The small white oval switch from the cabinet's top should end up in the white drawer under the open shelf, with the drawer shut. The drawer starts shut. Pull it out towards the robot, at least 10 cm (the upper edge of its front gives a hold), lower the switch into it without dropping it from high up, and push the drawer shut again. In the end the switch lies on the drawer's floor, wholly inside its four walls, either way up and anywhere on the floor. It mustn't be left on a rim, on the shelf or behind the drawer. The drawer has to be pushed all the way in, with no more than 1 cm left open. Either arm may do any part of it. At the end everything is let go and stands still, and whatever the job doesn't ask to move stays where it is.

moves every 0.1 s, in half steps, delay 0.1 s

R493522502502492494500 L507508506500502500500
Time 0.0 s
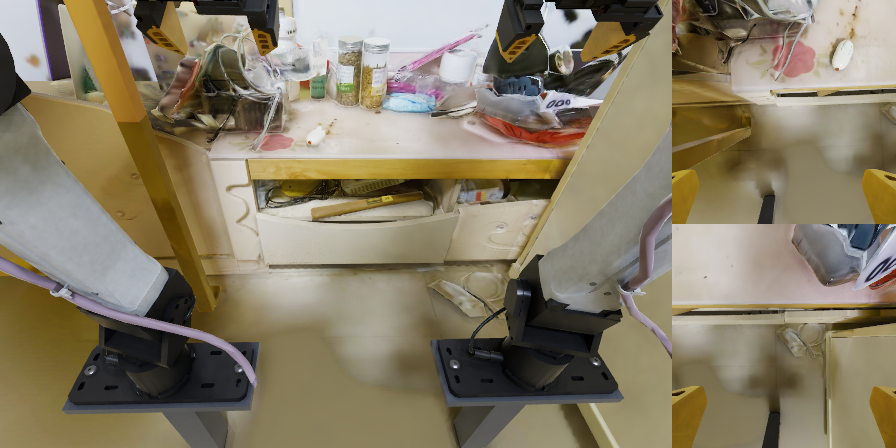C542 R571533369498589545600500503094 L466533369501588547600499499094

R484542504503482488500 L516516511500506500500
R473572501504470480489 L526530520500508500494
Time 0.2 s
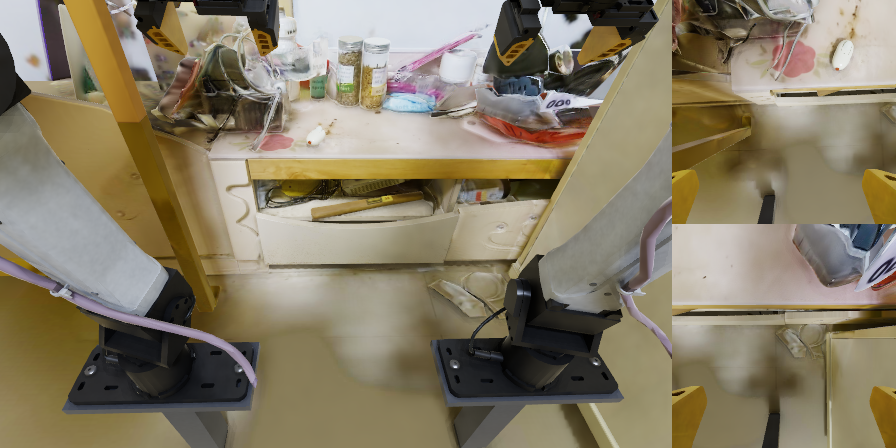C542 R570536370498589545600500504094 L466533369501588547600499499094

R468582497508460473489 L535540524500512500494
R464598494508454465487 L542548527498516499493
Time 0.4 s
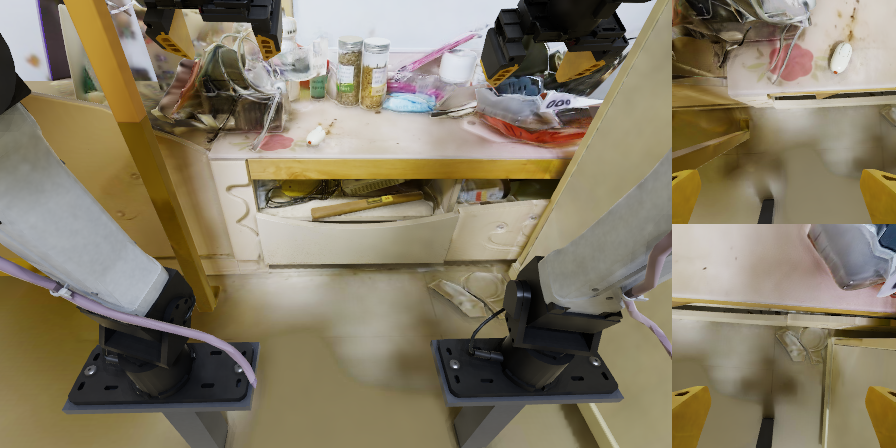C542 R566545371498589546599495516084 L468536372502588548600499497089

R466608496507450460492 L545552525498516501495
R466614496506448458488 L549552526498518501493
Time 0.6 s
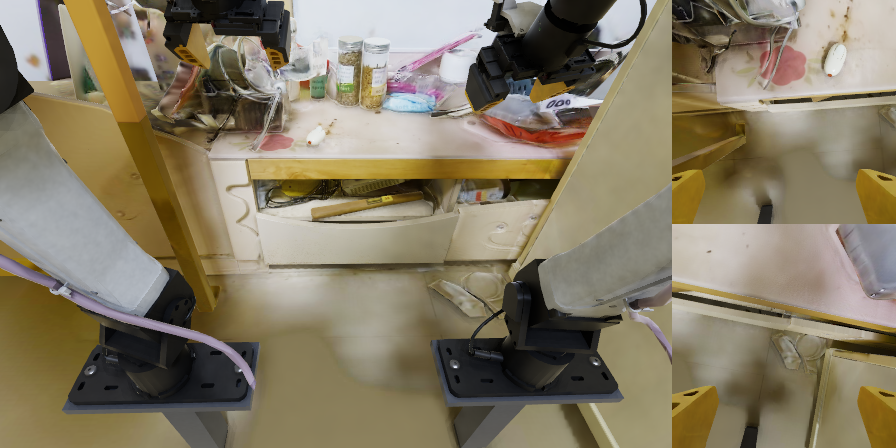C542 R563552372498588548596488525078 L471539373503588548600499495086

R468616497506446458491 L549554526498520501495
R468614497508446457488 L546554530498520501493
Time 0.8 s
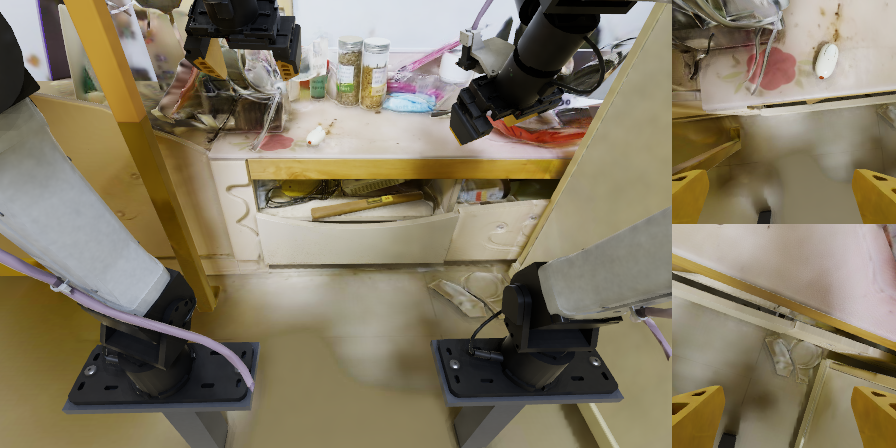C542 R559563372499587550590479538071 L474543376505588548600498492081

R467614499508444457492 L546554530498522501495
R468614501506444456488 L544554534498522501493
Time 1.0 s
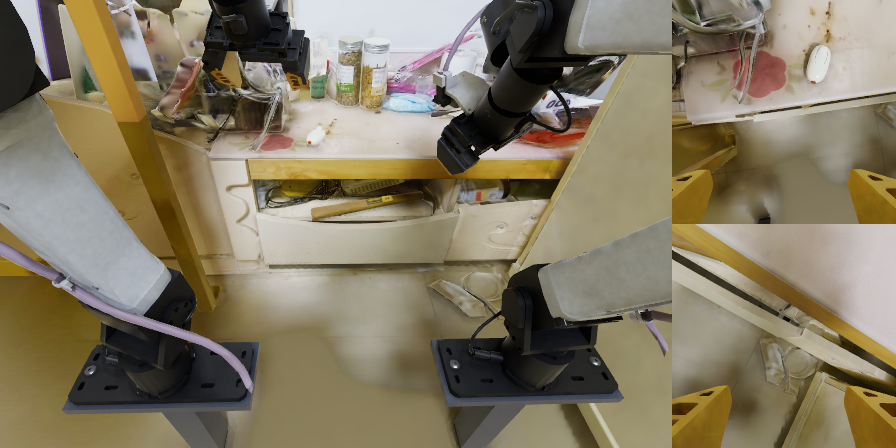C542 R555574372500585552581469551063 L477548379507588548599498488077

R470614504506446456491 L543554533499524502495
R472620511505446454488 L540554536499524502493
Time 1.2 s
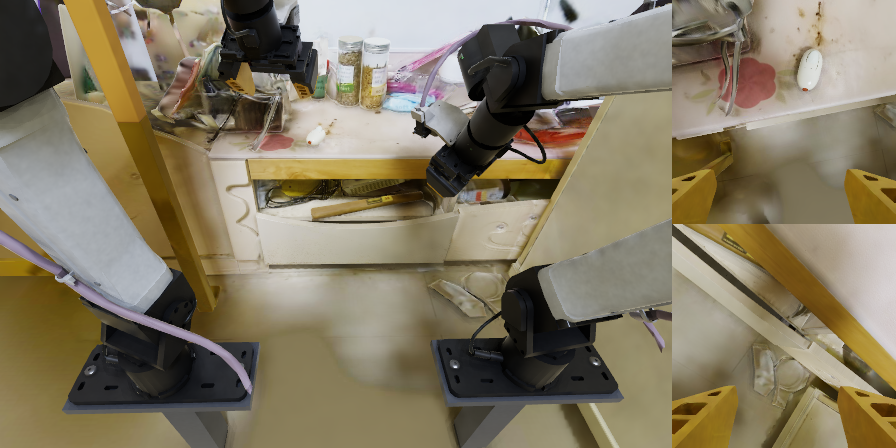C542 R551583373499583556569460560055 L481552382510588547599498484072

R475622516503446453492 L538554536498524501495
R478620525501444452495 L535554539498524501493
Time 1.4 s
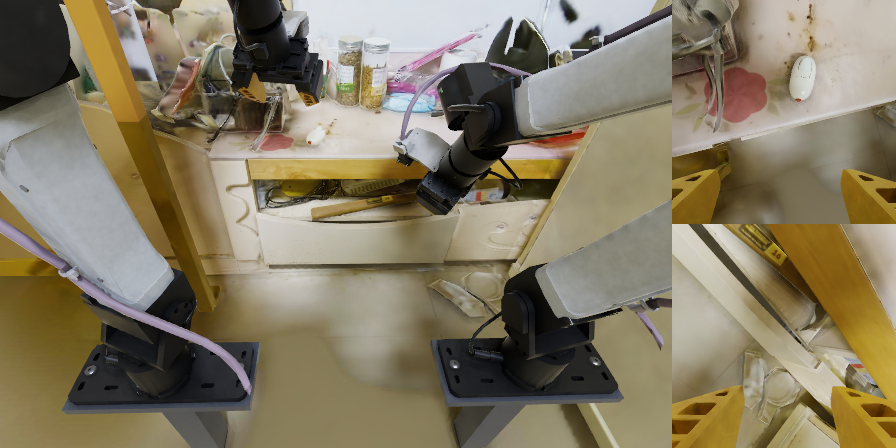C542 R548593375499581559556451567048 L483556386512587547598498479068

R479618529501444452500 L532556540498524501495
R482608532501446454500 L526550539498522501494
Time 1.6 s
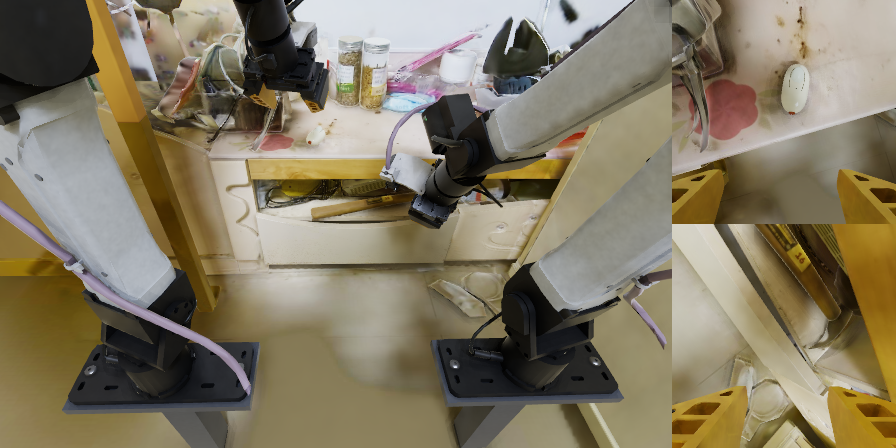C542 R545603379499579561541445573045 L486560390514587546597498475064

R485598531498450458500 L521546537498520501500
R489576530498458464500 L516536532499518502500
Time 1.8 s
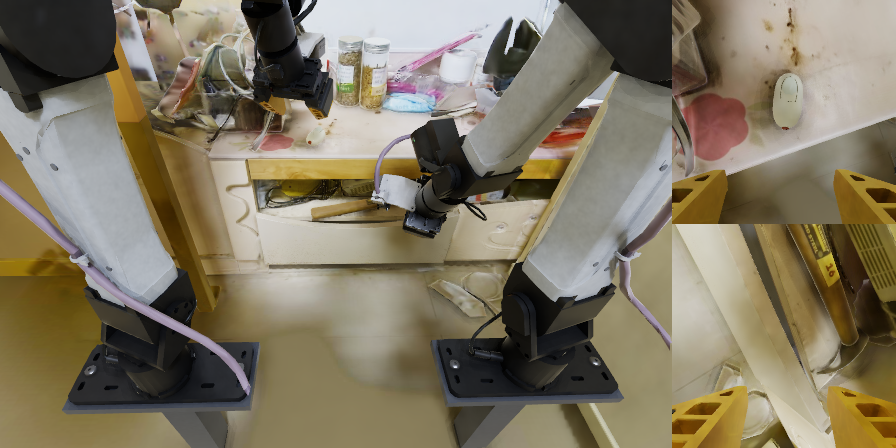C542 R544613382499579561525441576045 L488564393516588545595498470060

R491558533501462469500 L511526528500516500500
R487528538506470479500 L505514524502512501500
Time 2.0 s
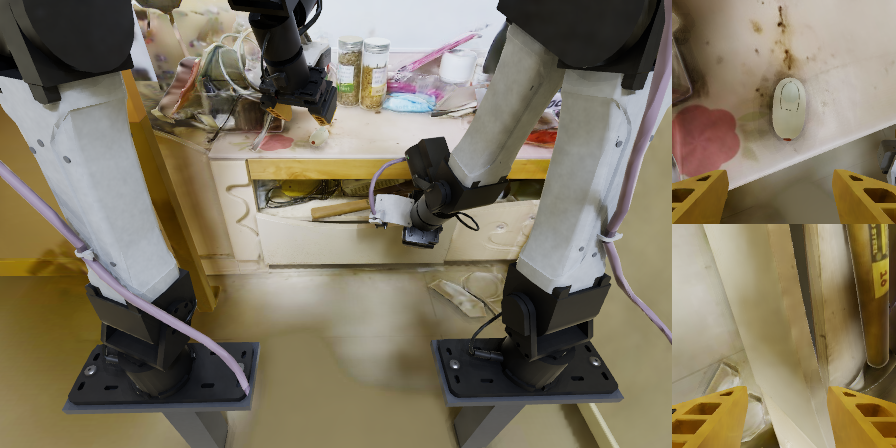C542 R544621382500581559512441580045 L490568395517588543594498466059

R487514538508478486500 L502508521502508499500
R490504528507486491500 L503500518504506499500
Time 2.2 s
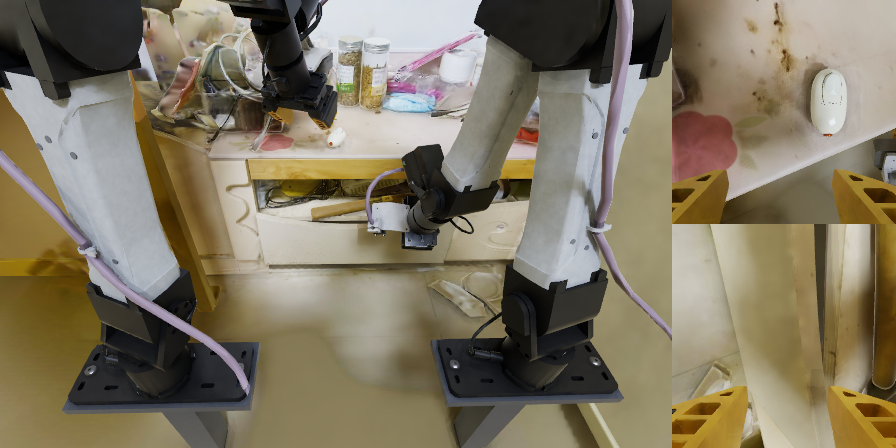C542 R543624384500580560503440580045 L490570396518589542593498464059

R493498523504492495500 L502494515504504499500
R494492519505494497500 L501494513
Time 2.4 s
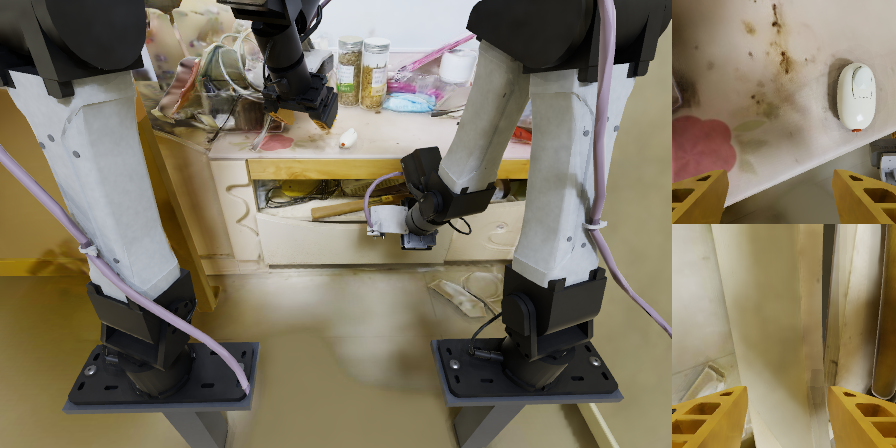C542 R543625385500580560499440580045 L490570396519589542593498463059

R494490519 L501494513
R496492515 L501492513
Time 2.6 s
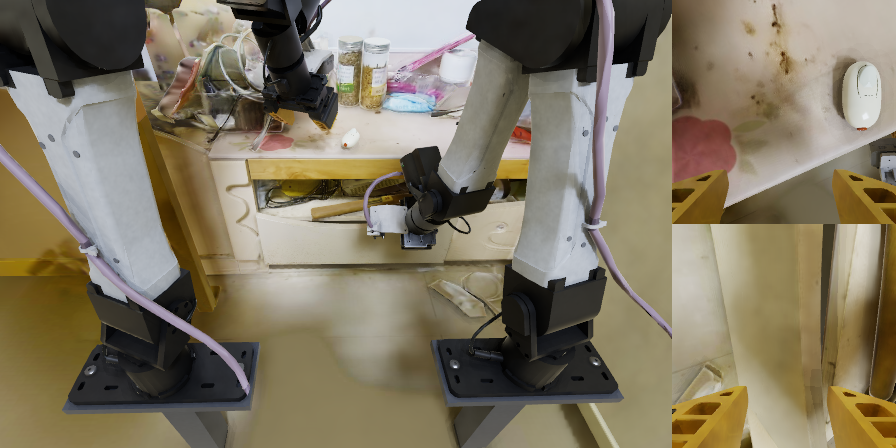C542 R543625385499580561498439580045 L490570396519589542593498463059

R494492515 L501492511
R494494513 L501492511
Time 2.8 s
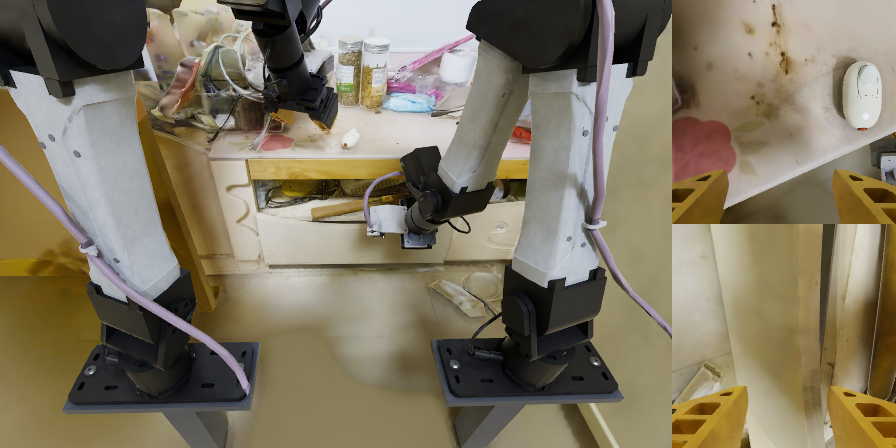C542 R542624386499579561497439579045 L490571397519589542593498463059

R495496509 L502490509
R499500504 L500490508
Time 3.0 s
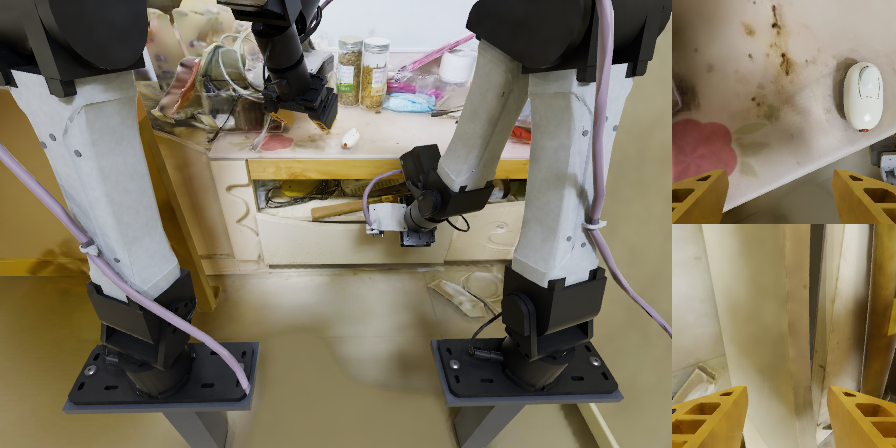C542 R542624387499579562497438578045 L490571397519589542593498462059

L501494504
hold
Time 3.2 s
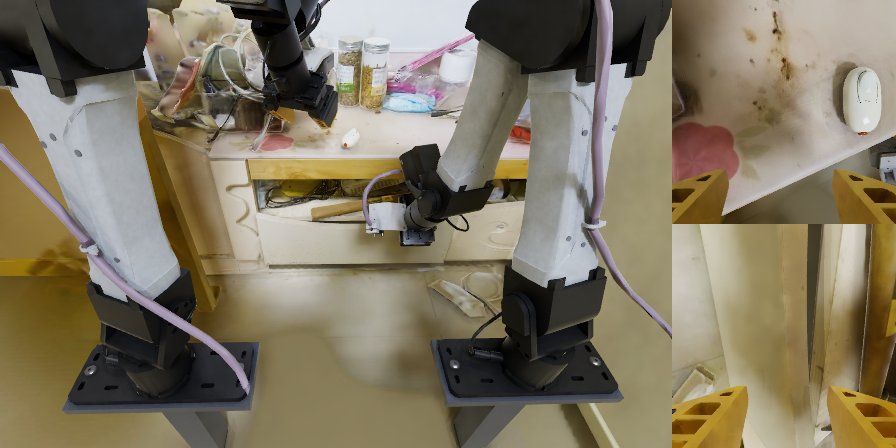C542 R542624387499578562497438578045 L490570398519588543592498462059

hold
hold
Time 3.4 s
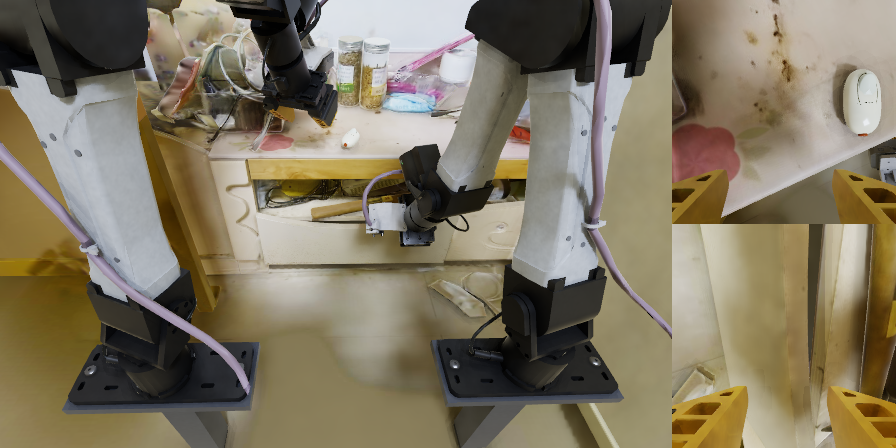C542 R542624387499578562497438578045 L490570398519588543592498462059

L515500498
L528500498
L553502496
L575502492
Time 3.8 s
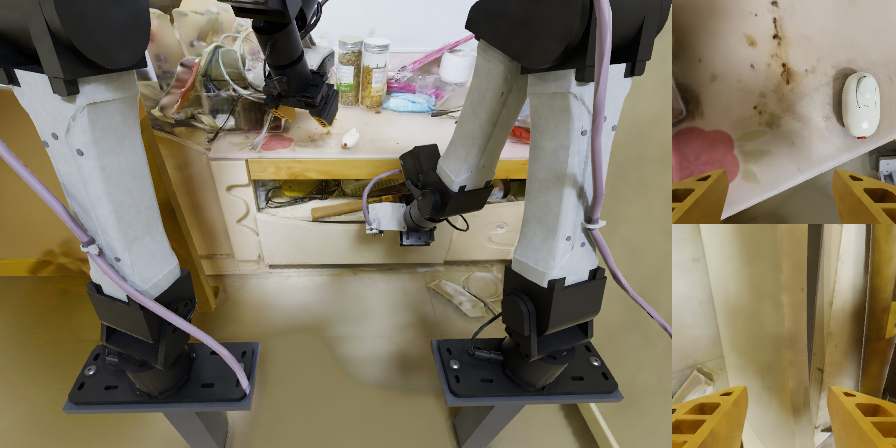C542 R542624387499578562497438578045 L492570398520588543592498462059

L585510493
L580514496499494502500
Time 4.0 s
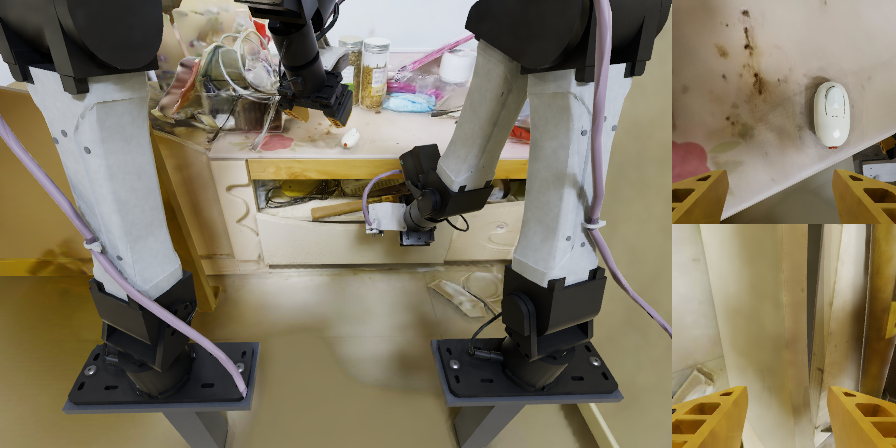C542 R542624387499578562497438578045 L499570398522588543591497459059

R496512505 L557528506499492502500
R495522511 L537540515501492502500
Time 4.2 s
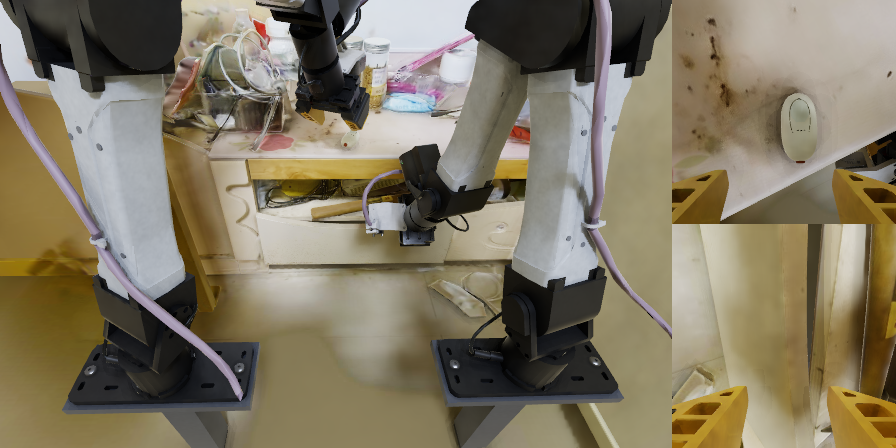C542 R542624387498578562497438578045 L505571398522588542591497459059

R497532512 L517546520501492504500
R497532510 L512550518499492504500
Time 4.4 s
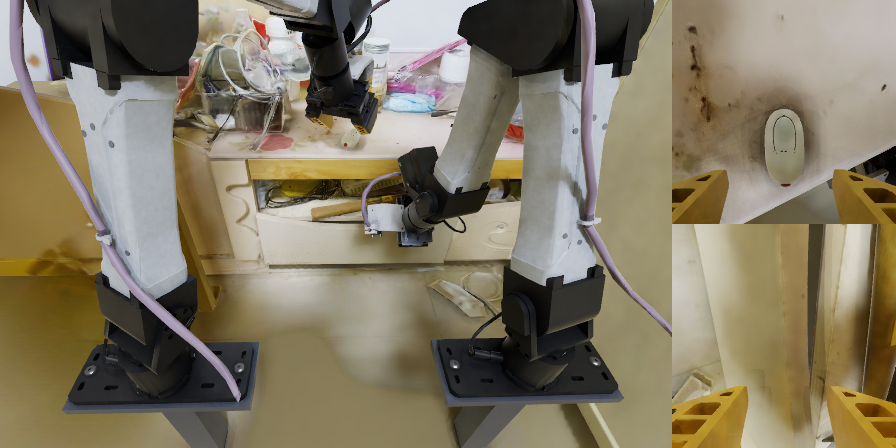C542 R541627389498578562497438578045 L508575401522587543592497460059

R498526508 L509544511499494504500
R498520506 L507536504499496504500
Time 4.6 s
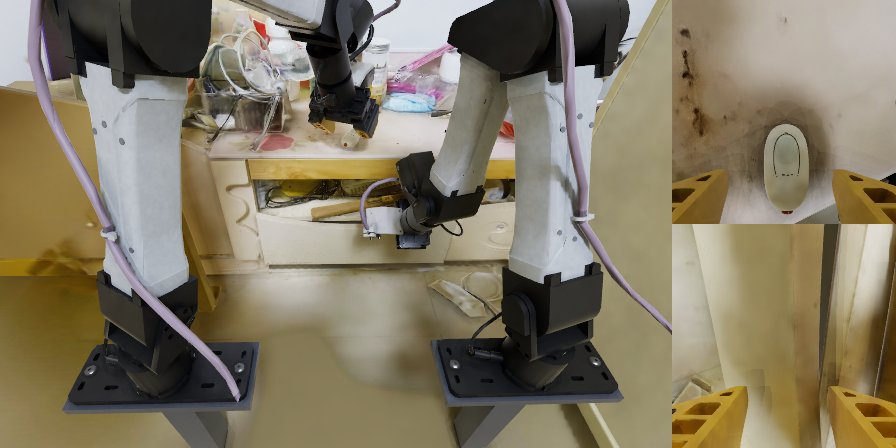C542 R541629390498578562497438578045 L509578402522587544592497461059

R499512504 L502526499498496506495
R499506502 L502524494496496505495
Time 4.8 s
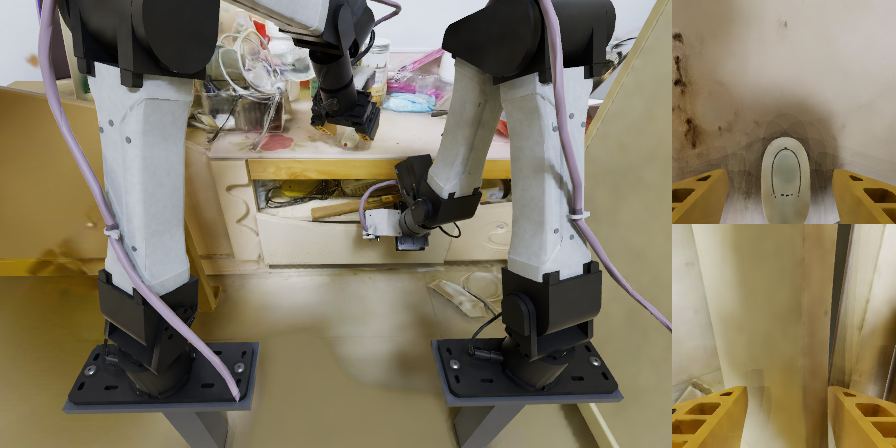C542 R541631390499578562497438578045 L510579404522587544592497461058

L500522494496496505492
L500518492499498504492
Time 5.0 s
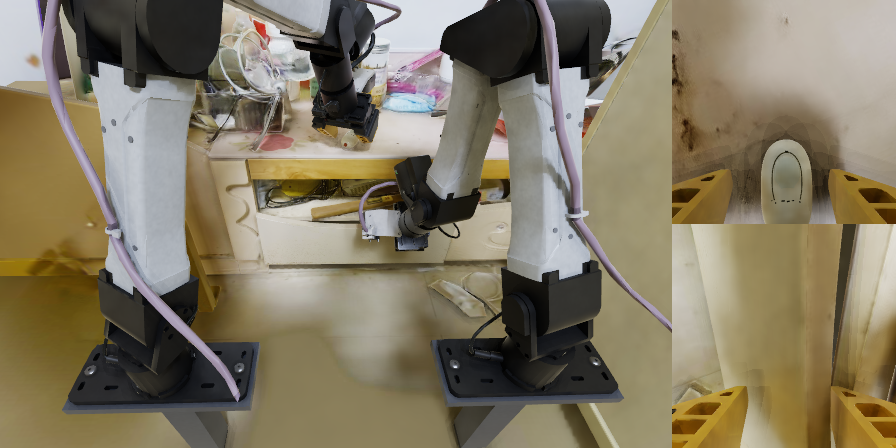C542 R541631391499578562497438578045 L510580404521588543592497461053

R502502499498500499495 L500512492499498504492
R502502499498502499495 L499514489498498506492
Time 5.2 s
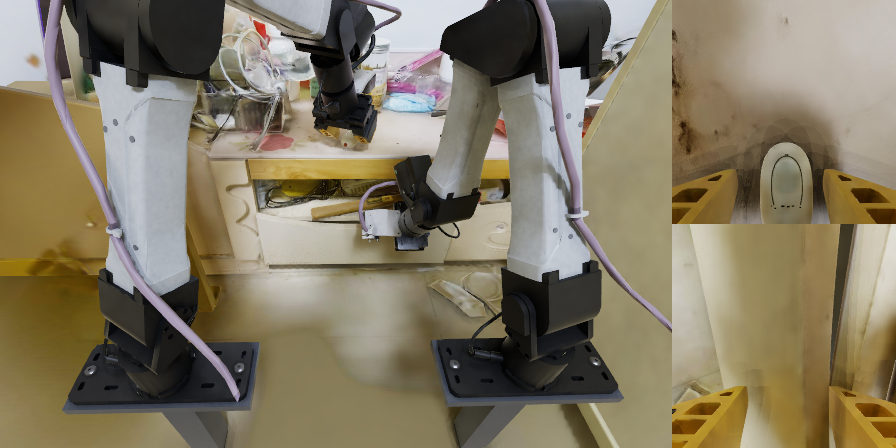C542 R541631391499578562497438578043 L510580404522587544592497461046

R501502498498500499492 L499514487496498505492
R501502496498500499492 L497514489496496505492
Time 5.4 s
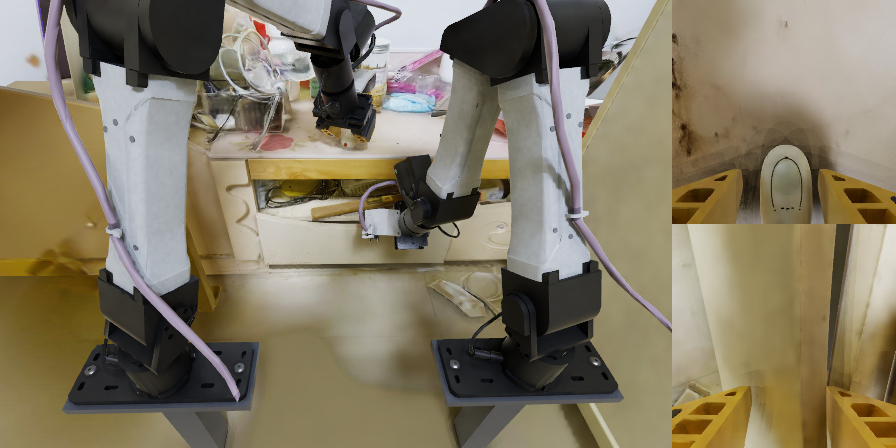C542 R541631391498578562497438578039 L510580404522587544592497461041

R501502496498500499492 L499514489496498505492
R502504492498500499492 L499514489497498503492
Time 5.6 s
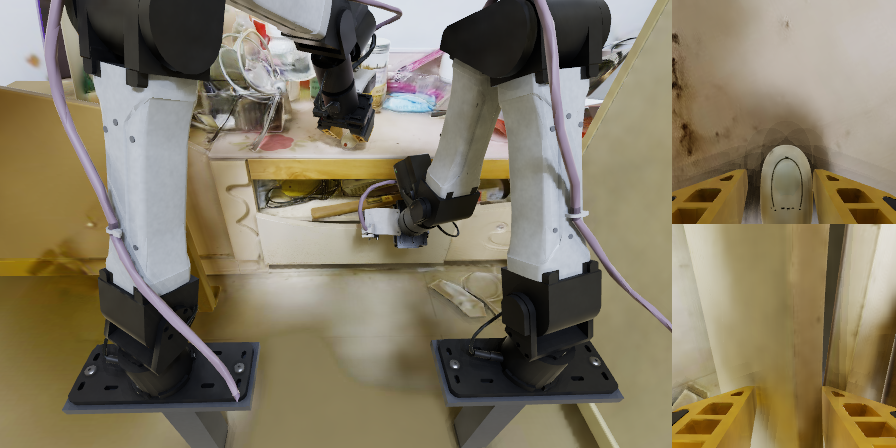C542 R541630391498578563497437578034 L510580404521587544592497462035

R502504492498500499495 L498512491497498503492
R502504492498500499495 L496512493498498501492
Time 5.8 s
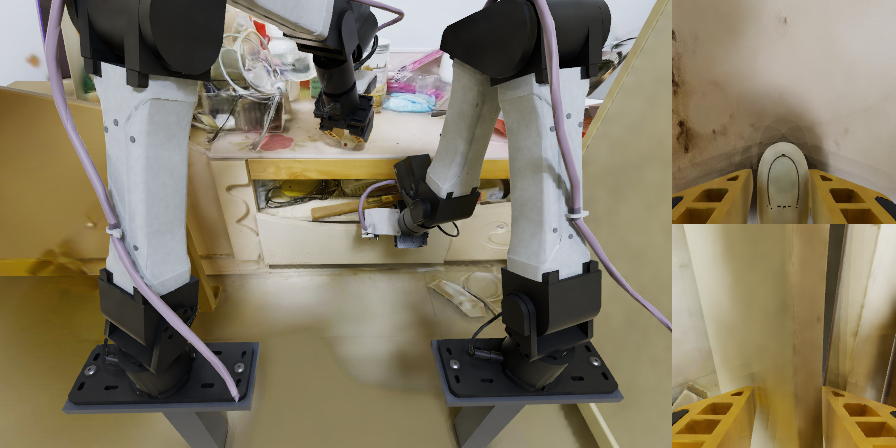C542 R541630391498578563497437578034 L510581404520587544592498462029

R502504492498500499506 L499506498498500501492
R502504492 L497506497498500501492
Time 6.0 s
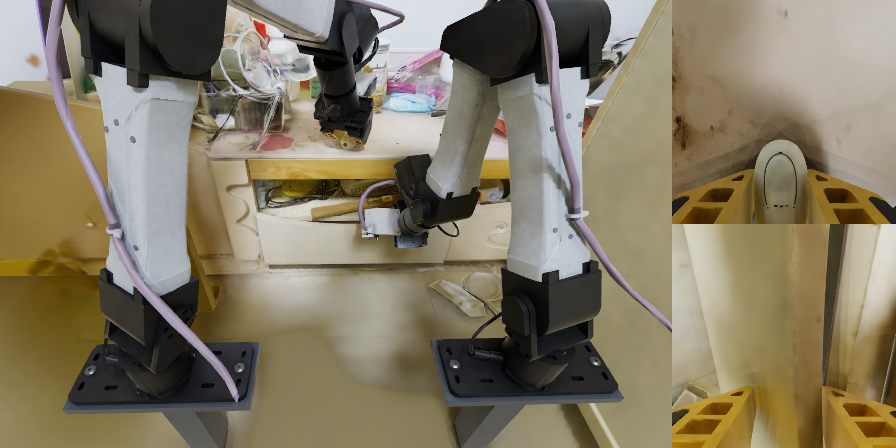C542 R541630391498578563497437578034 L510582403520588544593498462026

R502504492 L499504498498500499495
R504504493 L499504498498500499495
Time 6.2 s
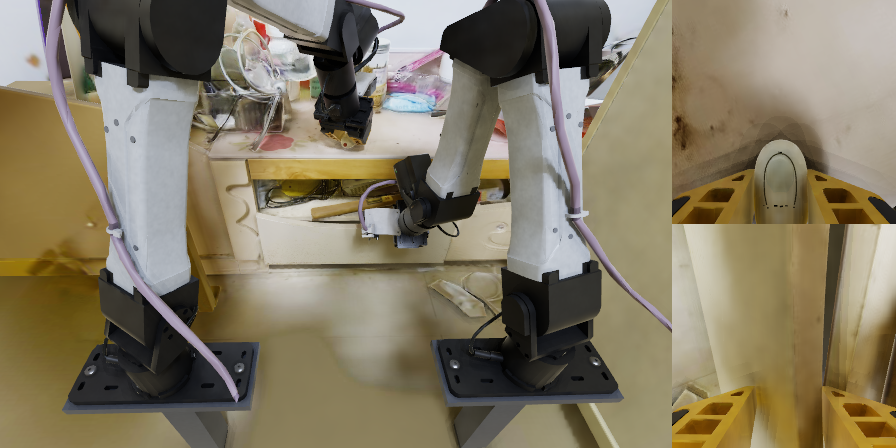C542 R541630391498578563497437578034 L510582403520588544593498462025

R503502476 L496490493500498500506
R503500459 L495476490500494500500
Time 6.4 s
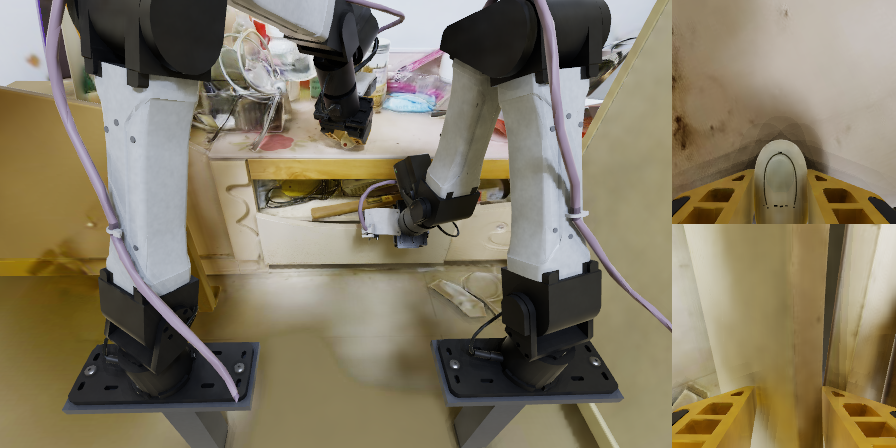C542 R541630391498578563497437578034 L510582403520588544593498462025

R506498429492502500500 L490454478500490500500
R504498406485502500500 L487428471502486499500
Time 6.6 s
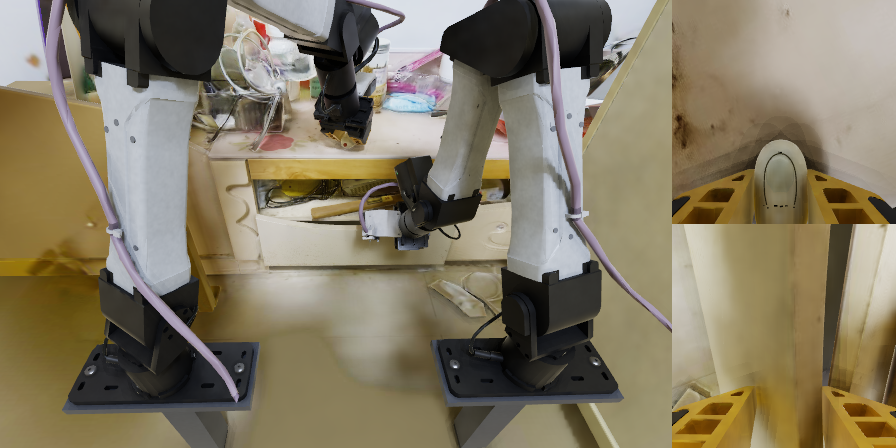C542 R541630388498578562496438578034 L509581402517589542593499464025

R503496387481504501500 L481426449509476496500
R506494379479504500500 L479422436517466492500
